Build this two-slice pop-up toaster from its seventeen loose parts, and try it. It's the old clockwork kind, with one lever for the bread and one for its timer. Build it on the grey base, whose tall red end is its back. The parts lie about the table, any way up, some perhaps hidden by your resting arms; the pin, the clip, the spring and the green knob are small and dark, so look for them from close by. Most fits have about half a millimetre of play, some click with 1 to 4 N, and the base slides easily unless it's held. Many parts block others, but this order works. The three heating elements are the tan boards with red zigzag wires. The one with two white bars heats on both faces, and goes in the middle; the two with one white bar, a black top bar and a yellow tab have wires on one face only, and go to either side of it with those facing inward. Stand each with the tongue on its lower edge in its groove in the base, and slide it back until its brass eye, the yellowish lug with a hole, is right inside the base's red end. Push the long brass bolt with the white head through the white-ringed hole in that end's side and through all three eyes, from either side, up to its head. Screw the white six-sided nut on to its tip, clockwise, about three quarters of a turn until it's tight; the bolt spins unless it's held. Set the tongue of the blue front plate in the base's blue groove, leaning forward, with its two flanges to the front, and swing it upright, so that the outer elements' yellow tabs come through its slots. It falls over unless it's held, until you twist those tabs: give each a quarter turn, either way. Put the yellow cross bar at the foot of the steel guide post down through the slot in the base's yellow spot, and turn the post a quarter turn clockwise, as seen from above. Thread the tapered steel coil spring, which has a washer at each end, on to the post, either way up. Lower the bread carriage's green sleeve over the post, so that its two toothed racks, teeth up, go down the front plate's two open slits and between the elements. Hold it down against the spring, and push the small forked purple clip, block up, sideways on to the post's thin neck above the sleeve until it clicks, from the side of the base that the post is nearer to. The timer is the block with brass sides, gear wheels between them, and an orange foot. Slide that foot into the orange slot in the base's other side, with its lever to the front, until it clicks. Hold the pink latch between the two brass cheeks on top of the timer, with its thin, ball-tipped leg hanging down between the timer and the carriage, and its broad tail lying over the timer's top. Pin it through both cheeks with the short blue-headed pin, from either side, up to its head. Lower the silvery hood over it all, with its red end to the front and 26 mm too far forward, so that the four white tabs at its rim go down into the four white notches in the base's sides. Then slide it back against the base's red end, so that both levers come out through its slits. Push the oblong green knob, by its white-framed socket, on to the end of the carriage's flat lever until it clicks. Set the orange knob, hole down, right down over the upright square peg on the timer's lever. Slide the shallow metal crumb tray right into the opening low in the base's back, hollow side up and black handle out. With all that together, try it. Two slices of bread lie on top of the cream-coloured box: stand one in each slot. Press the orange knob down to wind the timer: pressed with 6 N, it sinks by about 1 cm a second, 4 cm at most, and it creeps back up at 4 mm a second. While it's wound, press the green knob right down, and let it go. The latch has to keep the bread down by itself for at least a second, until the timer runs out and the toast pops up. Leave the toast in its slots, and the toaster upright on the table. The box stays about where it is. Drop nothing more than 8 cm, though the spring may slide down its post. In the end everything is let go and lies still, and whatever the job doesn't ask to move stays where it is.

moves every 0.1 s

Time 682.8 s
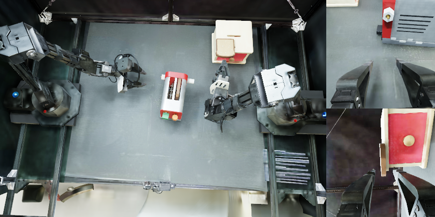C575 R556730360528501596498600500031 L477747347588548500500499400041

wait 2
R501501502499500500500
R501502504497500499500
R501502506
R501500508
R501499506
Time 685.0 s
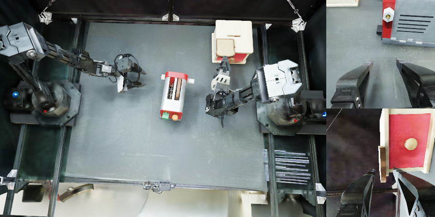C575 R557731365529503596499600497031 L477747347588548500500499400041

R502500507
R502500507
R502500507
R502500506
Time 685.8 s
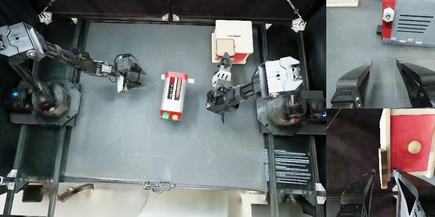C575 R558731369529504595499600497031 L477747347588548500500499400041

hold
hold
R499500500500499500469
R500500500500500500469
R500500500500500500483
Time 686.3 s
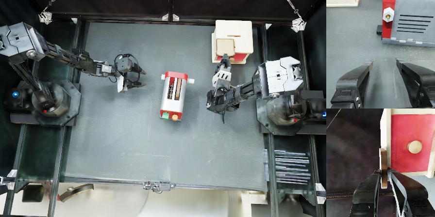C575 R558730369529503596499600497010 L477747347588548500500499400041

R500501500500500500491
R500501500500500500491
R500501500500500500491
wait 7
R498487499499500501491 L493489502500499501500
R496473499498501503491 L486477503501498502500
R493451494496504512491 L473468518506491506500
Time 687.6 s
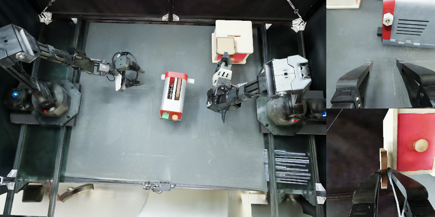C575 R558725369530506595497600495010 L474742348587549502502501400041

R490437489495507522491 L462468531511485512500
R484434481490510535491 L459473535511481514500
R480437473486510543491 L460479532510480514500
R479447467481511545491 L463486525506482512500
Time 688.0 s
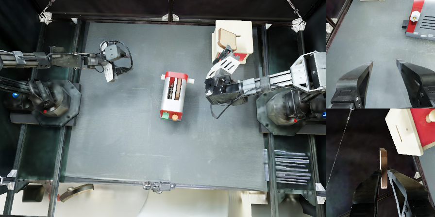C575 R553705363535530589456589487010 L461732360576559528523515404041

R479455464478512545491 L466489517503484511500
R480468462474516541491 L468489514501485512500
R481476461470518538491 L469488514500484513500
R480485459466520533491 L470480515496482515500
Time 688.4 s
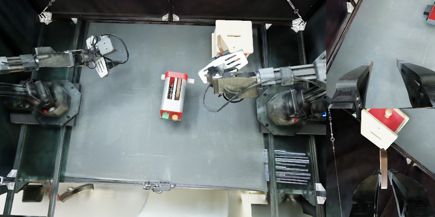C575 R547696350527570566417551479010 L449728366559569543539522411041

R478490460463522530491 L469473516493479517500
R473492461461524525491 L476467510487481519500
R468493460460524523491 L482463503482483520500
R457487462459524521491 L493460495478487519500
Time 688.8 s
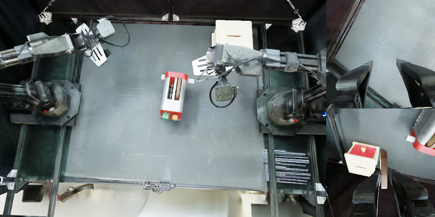C575 R540695338516595527402520490010 L440719369534584543552521417041

R448480463458523520491 L499459491476491518500
R437475473464519518491 L507460489477496515500
R430473481470514516491 L511462489478499512500
R433491490482508510491 L513467491480501509500
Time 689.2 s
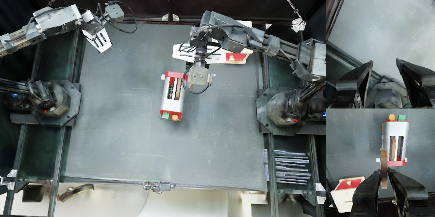C575 R517689330495598480401498513010 L442704364512598516555507417041

R440508497491503504491 L512471493483502507500
R456523499496500501491 L508482497490502504500
R470529497 L504492499495501502500
R482526496498500501491 L503496501
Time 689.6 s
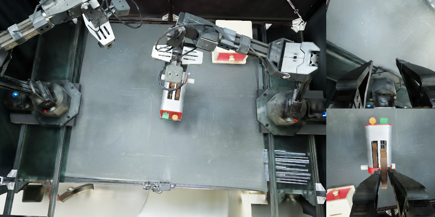C575 R504699331495597476401499516010 L443699363507600505553500415041

R490524494 L502497502
R495513493 L501498503
R496504493 L502498503
R496498493 L501498503
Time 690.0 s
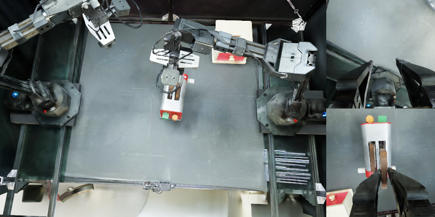C575 R503704332495597475401500517010 L444699363507600504553500415041

R497496493 L502498503
R497496494 L502498503
R497496494 L502498503
R497496494 L502498503
R497496494 L502498503
R497496495 L502498503
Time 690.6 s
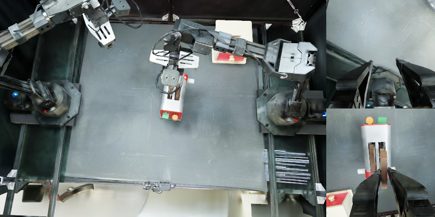C575 R502704331495597475401499517010 L444699363507600504553500415041

R498497496 L502498503
R498497497 L502497503
R498497499 L501497503
R499497500 L501498503
R499497500 L501498503
R499497500 L501498503
R499497500 L501498503
R499497500 L501498503
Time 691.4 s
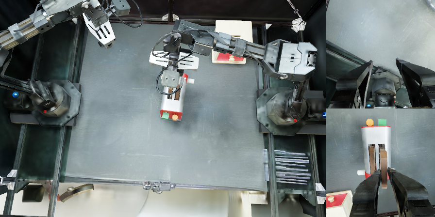C575 R502704330495596474401499516010 L444698363507600504553500415041

R499497500 L501498502
R499498500 L501498502
L501498502
L501499502
hold
L501499501
hold
L501499502
L501499502
L501499501
R500505500500499499491 L501499502
R499513499499499498491 L501499502
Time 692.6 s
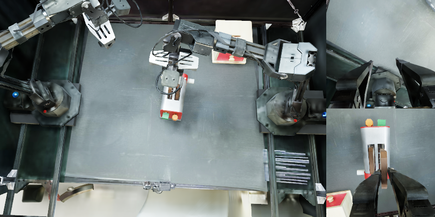C575 R502704330494596474401498516010 L444698363507600504553500415041

R499516499499499497491 L501499501
R501518499498499496491 L501499502
R502517499499499497491 L501499502
R502516500 L501499502
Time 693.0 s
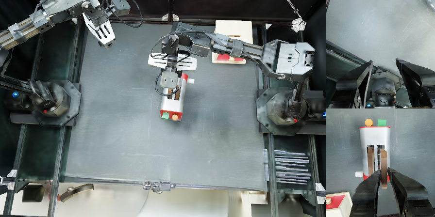C575 R501707330495596473401499514010 L444698363507600504553500415041

R502516500 L501499502
R502516500 L501499502
R502515500
R503515500
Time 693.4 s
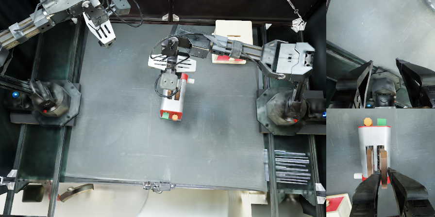C575 R501710330495596473401499514010 L444698363507600504553500415041

R504513501
R503510500
R503504501
R503500500500501499491
R503501500
R502501500
R503501501
R503501500
R503501500
R503501500
